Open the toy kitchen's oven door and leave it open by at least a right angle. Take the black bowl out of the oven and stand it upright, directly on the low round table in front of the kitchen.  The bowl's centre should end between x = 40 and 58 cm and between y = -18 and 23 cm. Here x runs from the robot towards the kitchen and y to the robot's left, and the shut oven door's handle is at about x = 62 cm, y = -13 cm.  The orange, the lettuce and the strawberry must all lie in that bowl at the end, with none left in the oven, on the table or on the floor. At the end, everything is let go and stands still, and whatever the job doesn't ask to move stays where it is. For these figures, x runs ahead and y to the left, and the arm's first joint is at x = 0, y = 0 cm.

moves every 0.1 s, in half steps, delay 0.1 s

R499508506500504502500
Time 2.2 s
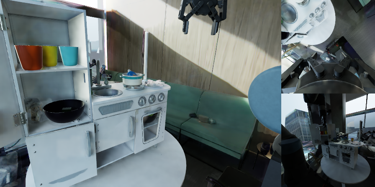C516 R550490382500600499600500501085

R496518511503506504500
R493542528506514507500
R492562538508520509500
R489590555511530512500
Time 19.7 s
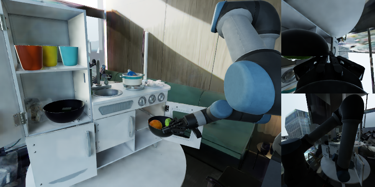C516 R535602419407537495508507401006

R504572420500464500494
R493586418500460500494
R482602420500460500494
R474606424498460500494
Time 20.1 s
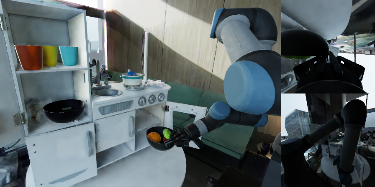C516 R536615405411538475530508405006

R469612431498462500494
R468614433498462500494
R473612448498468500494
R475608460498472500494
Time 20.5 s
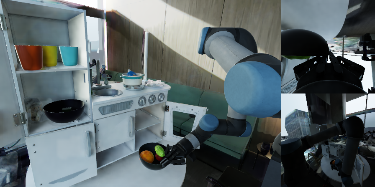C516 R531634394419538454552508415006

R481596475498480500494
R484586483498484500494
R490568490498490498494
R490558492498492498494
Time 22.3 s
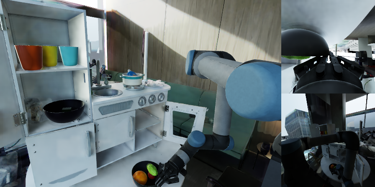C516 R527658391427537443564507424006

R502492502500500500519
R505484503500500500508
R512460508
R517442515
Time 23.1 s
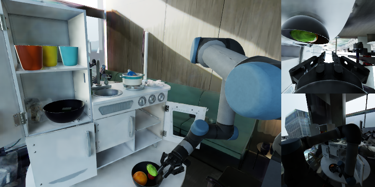C516 R532642394427537442564507424025

R519446521
R514462518
R506482511
R504490507
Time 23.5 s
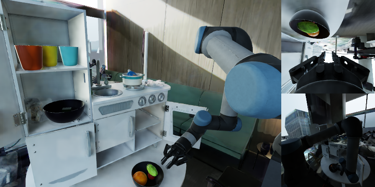C516 R535633396427537442564507424025

R501496506
R501496506
R501496506
R501496506
R501498504
hold
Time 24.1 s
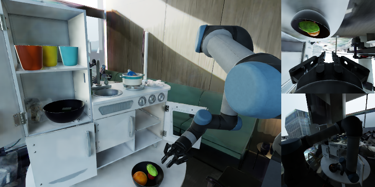C516 R535632397427537442564507424025

hold
hold
hold
hold
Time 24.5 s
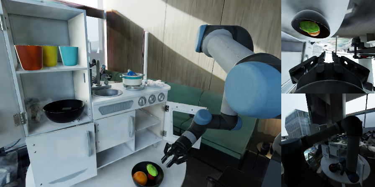C516 R535632397427537443564507424025

hold
hold
hold
hold
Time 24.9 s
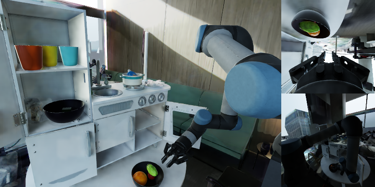C516 R535632397427537443564507424025

hold
hold
hold
hold
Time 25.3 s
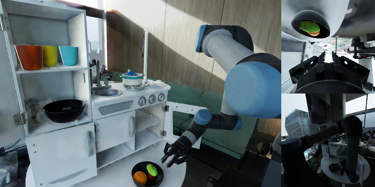C516 R535632397427537443564507424025

done
